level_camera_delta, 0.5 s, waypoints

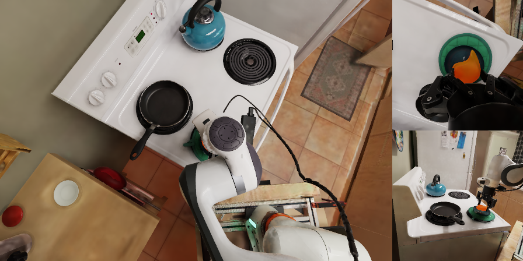R 72 683 113, 3 99 11, -17 11 -98, 75. Camera 749, 1 97 22, 100 -1 0

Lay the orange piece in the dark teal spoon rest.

R503504513503497501489
